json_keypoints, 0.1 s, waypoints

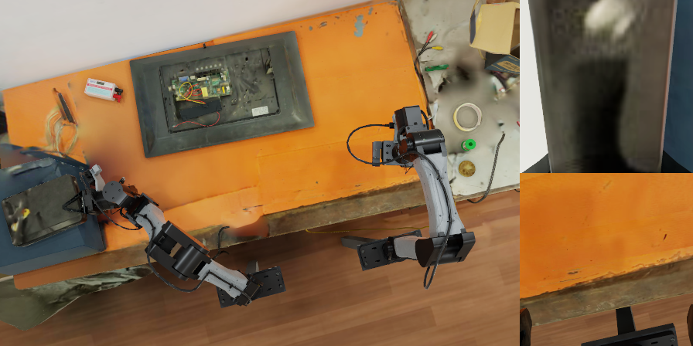R 270 -257 177, 0 0 -100, -28 -96 -1, 98. L 366 671 136, 7 99 -8, -8 -7 -99, 37. Camera 185 155 1408, 11 -3 -99, -25 -97 0
{"right": {"points": [269.5, -257.5, 296.7, 286.5, -200.3, 177.0, 253.2, -313.7, 176.4]}, "left": {"points": [357.9, 552.0, 144.9, 364.0, 669.3, 107.1, 368.5, 673.5, 164.2]}}

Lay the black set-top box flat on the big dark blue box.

{"right": {"points": [269.2, -257.5, 296.7, 286.6, -200.7, 176.9, 252.5, -313.7, 176.5]}, "left": {"points": [362.7, 550.6, 145.9, 383.3, 667.8, 127.4, 384.6, 669.0, 147.3]}}
